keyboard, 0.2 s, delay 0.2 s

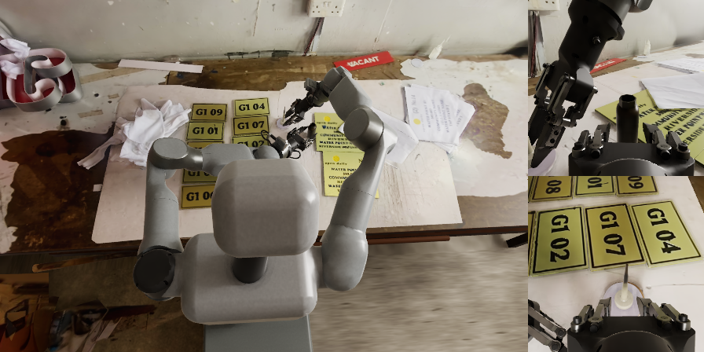R 96 1068 815, -56 83 4, 7 0 100, 39. L 202 1054 753, 66 29 69, 72 0 -69, 49. Camera 1092, 1 89 46, 100 -1 0

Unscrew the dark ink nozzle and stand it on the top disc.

R> d24 r25 s3 z5 L> a18 r25 s17 z5
